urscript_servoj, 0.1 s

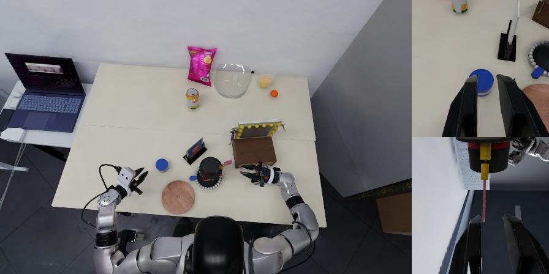R joints -47 -63 64 20 -87 32 -76, 287 -97 188, 13 98 18, -99 12 4, 20. L joints 24 63 47 -18 -54 37 -47, 257 284 175, 77 -48 -42, -52 -85 0, 17. Camera 56 42 1001, 40 2 -92, 7 -100 1
servoj([-0.8231, -1.1043, 1.1123, 0.3495, -1.5108, 0.5539, -1.3305]) # right
rq_move(194) # right
servoj([0.4259, 1.1035, 0.8247, -0.3079, -0.9476, 0.6399, -0.8252]) # left
rq_move(202) # left

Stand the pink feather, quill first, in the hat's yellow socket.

servoj([-0.8115, -1.1316, 1.1005, 0.3623, -1.4859, 0.5471, -1.3652]) # right
rq_move(192) # right
rq_move(197) # left
